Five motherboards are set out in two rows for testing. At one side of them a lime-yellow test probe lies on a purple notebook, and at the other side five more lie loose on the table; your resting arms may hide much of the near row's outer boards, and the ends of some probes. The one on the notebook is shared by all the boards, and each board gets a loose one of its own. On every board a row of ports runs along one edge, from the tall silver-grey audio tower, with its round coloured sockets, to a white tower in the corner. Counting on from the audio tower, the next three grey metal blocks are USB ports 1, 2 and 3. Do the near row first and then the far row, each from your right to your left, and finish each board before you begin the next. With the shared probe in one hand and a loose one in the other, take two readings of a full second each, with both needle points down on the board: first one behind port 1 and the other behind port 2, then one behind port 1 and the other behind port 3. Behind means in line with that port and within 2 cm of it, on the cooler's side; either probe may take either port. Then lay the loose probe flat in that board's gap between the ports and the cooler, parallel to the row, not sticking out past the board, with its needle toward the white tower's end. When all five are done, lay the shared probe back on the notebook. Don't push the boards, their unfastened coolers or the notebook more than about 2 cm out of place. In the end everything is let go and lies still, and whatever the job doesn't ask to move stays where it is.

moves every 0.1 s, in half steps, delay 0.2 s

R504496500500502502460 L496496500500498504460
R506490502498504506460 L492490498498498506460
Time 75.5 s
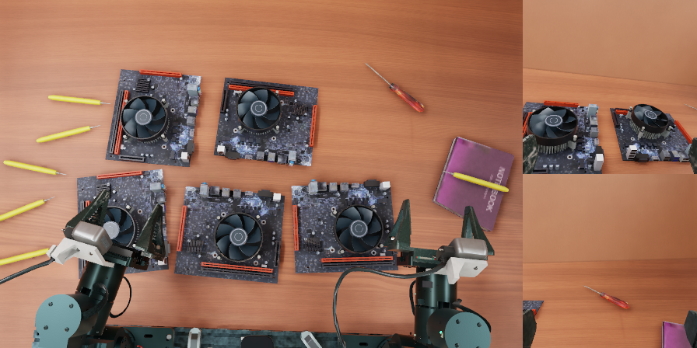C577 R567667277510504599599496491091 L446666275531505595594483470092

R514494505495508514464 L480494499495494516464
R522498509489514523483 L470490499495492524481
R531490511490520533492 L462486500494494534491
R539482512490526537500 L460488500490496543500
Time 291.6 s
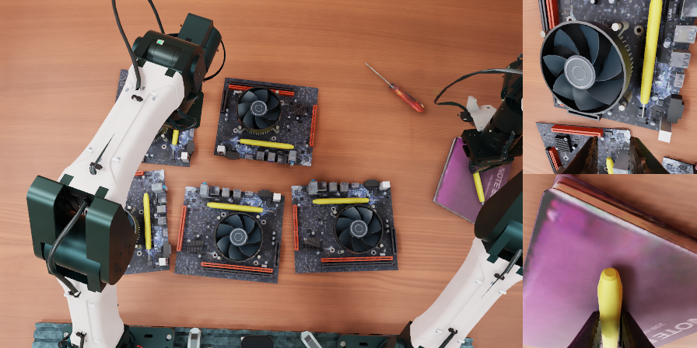C577 R608711295502593463599504515010 L454685318468595503594532487018

hold
R500494500502502500515 L500500502498500500540
R502486502504502500515 L500500502498500500540
R502476504506502498512 L500500504500500500531
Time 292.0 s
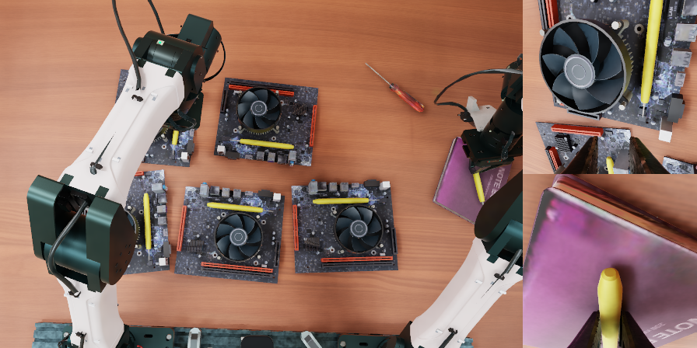C577 R608711294502593463599504515011 L453685317468595503594532487028

R504466504508500496500 L502500506502500500513
R504456502508500496500 L502500506502500500506
R504444498510500496500 L502500506
R504420502516502493500 L502500506
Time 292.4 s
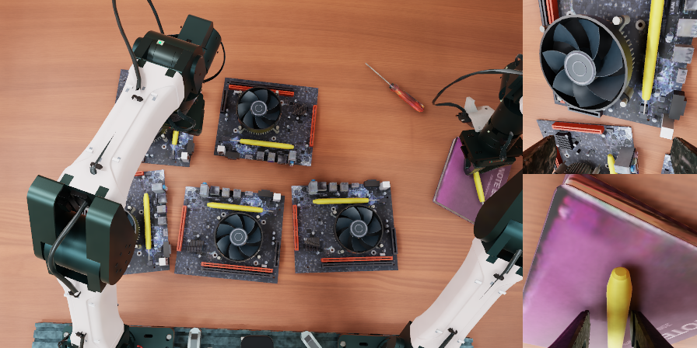C577 R607711294502593462599505516024 L453685317468595502594532487069

R506402506520500491500 L502500506
R509396512521500489500 L500502504
R509406512521500489540
R509422512520500491540
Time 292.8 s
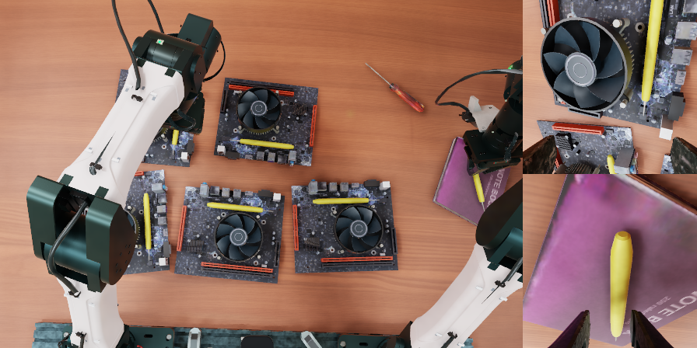C577 R606705293503593465599503516024 L453685317468595503594532487069

R508430510518500491525
R506434510516500493507
R506436510516500493500
R506438510516500493500
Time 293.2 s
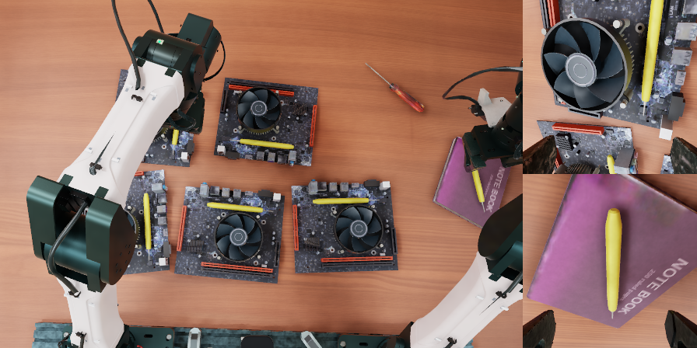C577 R607699294505595469599500516068 L453685317468595503594532487069

R509436512516500491500
R509438512516502491500
R509446512514500493500
R509454514512500493500
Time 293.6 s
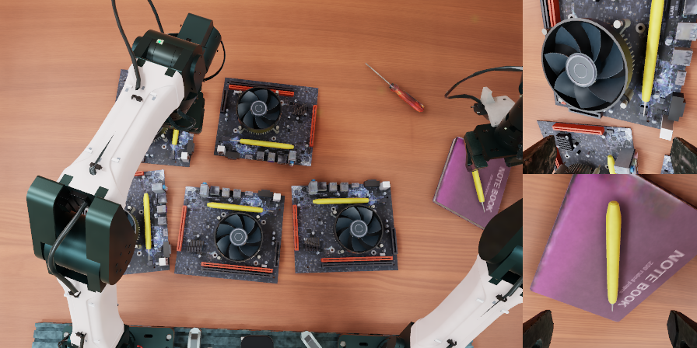C577 R606697293505595470599499516069 L453685317468595503594532487069

R509454514512500493500
R509454516514500493500
R509454516514500493500
R509454516514500493500
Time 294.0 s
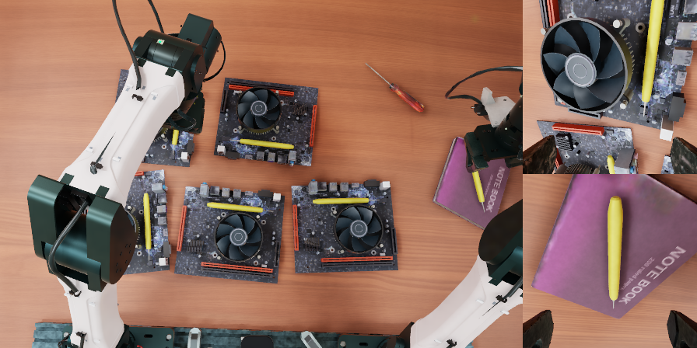C577 R606696293505595470599500516069 L453685317468595502594532487069

R511454515514500493500
R511454515514500493500
R509458514512500493500
R506468510510500496500
R504484504
hold
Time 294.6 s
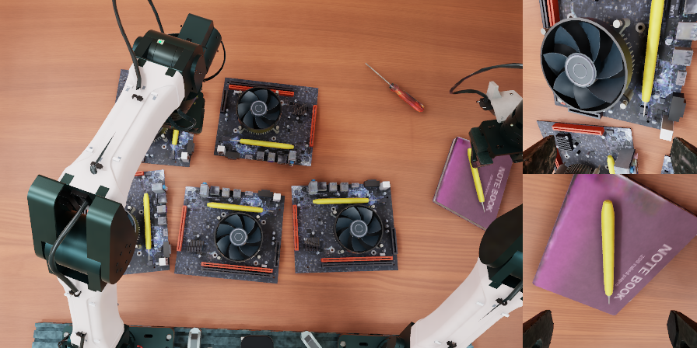C577 R607692295507596474599497516069 L453685317468595502594532487069

hold
R500504500
R500504500
hold
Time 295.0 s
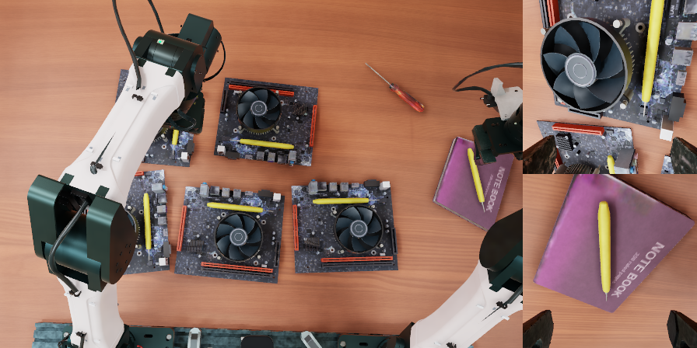C577 R607690295508597476599496515069 L453685317468595502594532487069

hold
hold
hold
hold
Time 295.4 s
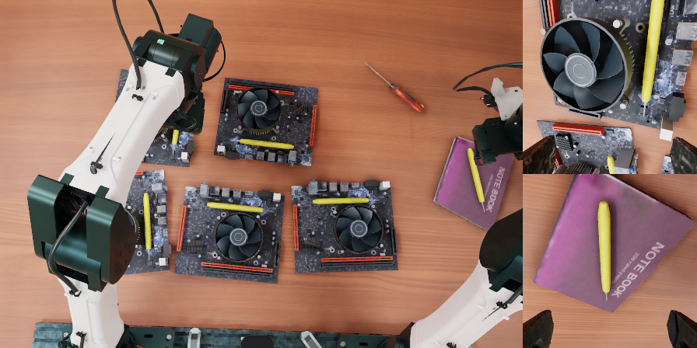C577 R607690295508597476599496515069 L453685317468595502594532487069

hold
hold
hold
hold
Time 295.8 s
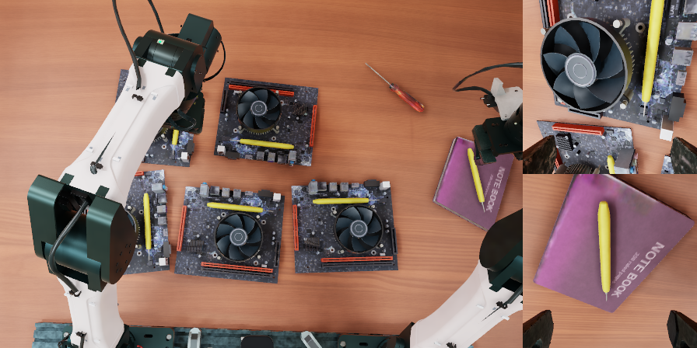C577 R607690295508597476599496515069 L453685317468595502594532487069

hold
hold
hold
hold
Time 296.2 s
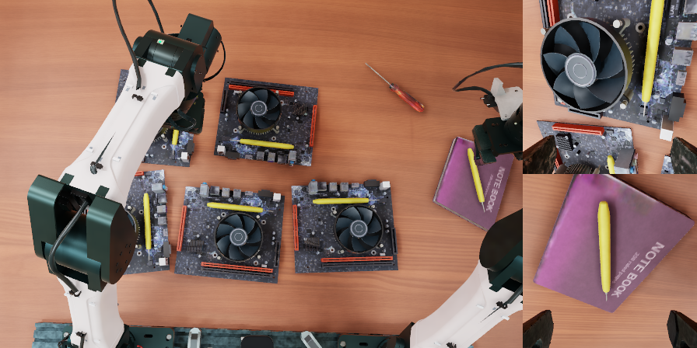C577 R607690295508597476599496515069 L453685317468595502594532487069

done
